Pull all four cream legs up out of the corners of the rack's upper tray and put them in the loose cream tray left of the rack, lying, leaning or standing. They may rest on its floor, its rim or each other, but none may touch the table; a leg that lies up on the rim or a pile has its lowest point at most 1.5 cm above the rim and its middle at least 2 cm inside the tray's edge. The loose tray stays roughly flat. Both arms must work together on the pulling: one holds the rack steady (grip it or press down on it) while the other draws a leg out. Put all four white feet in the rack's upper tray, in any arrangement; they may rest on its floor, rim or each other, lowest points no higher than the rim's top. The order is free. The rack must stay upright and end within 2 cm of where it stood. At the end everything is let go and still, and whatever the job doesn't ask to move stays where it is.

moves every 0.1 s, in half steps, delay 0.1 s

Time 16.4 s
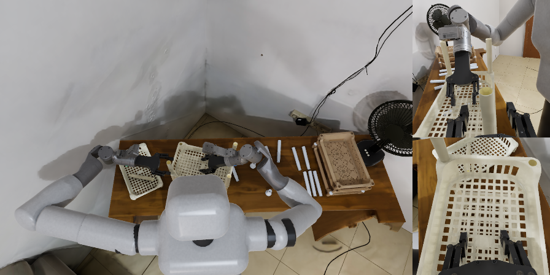C562 R496764356426567508511500599048e603749304 L466739344599509488488500401055e373694287

hold
L507498509e503494512
L523500524e512486535
L527504525e515484543
L515504512e509490523
L504504504
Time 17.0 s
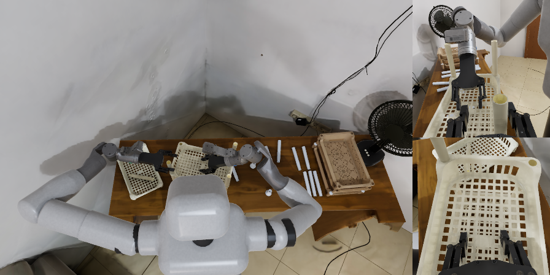C562 R496764356426567508511500599048e603749304 L470738347599509488488500401055e375692291

hold
hold
hold
R500510500 L500502500500500500460
R500520500 L500500500500500500460
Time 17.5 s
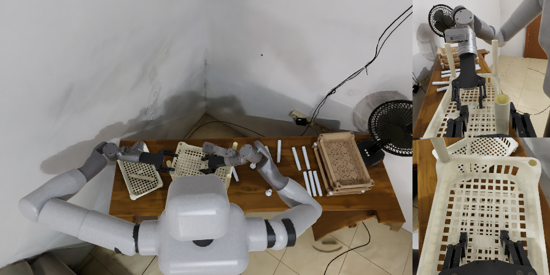C562 R496765356426567508511500599048e603749304 L470738347599509488488500401049e375692292

R504524498 L500500500500500500460
R506524495 L500500500500500500476
R509528495 L498500502500500500484
R509530495 L500500502500500500484e495514491
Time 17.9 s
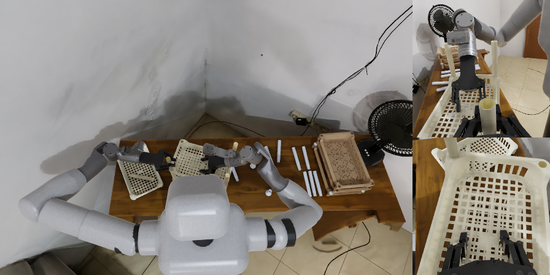C562 R495766356425565509510498599048e603750302 L470738347599509488488500401017e375692292

R509530495495502494500 L500490502500498500484e494514487
R509528495495502494500 L498482502
R509530495495502494500 L500474500
R509530495493502495500 L500468502
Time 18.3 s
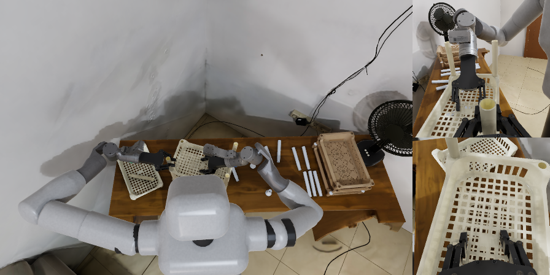C562 R495766356424564509510497599048e603749301 L470738347599510488488499401017e374693290

R509530495493502493500e510490499 L500468502
R509530495493502493500e510490499 L500478502
R511530495495502494500 L500480502
R511530495493502495500 L500480500
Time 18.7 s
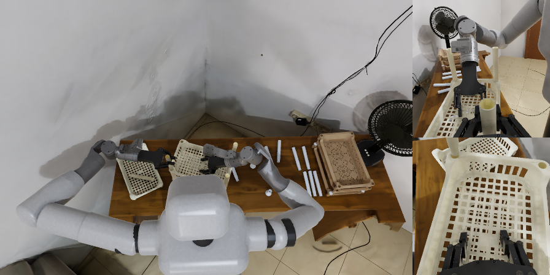C562 R495766356424564509510497599048e604749302 L470733347599509488488500401017e374693288

R509530495493502495500 L500486500
R508522497493504493500 L500482498
R506514497493504493500 L500474498
R504502500495502494500 L500470500
